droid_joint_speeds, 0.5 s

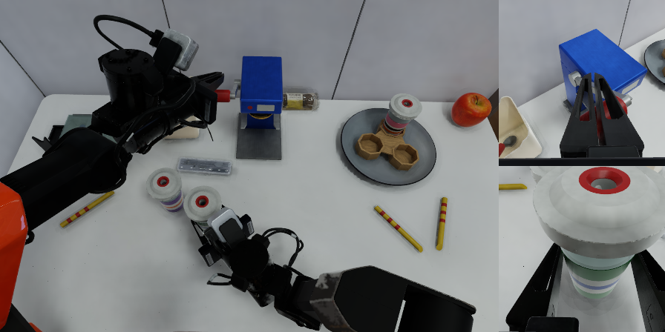R joints 63 123 -45 -64 -23 5, 281 91 79, 74 63 -23, 65 -76 0, 52. L joints -29 107 -85 -9 -6 1, 454 66 268, 79 -55 -26, -57 -82 0, 3. Camera 56 0 656, 50 2 -86, 3 -100 0

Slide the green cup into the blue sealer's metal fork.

[-0.23, 0.02, -0.03, 0.04, -0.11, 0.03, 0.88, 0.00, 0.00, 0.00, 0.00, 0.00, 0.00, 0.98]
